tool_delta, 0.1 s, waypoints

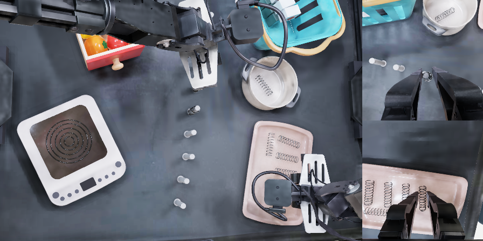R 407 696 -71, 1 100 1, -4 1 -100, 14. L 202 615 194, 59 80 11, 17 1 -99, 12. Camera 715, 22 97 10, 98 -22 0

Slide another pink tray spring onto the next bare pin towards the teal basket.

R500500500500500500486 L486499515500500500488
